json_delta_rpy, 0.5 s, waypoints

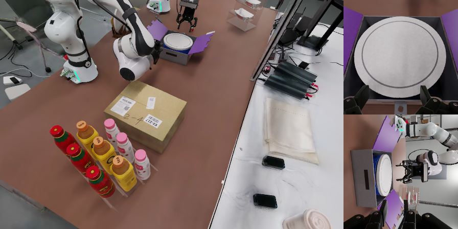R 422 -313 231, -9 97 -21, -2 20 98, 30. L 397 95 122, 4 -63 -78, -100 -9 2, 80. Camera 846 -1122 841, -22 55 -80, 90 44 6

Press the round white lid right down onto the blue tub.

{"right": {"position": {"x": 0.0, "y": 0.0, "z": -0.2}, "rotation": {"roll": 0.1, "pitch": 0.1, "yaw": -0.1}}, "left": {"position": {"x": -6.3, "y": 1.8, "z": -14.4}, "rotation": {"roll": -6.0, "pitch": -1.2, "yaw": 0.0}, "grip": 1.00}}
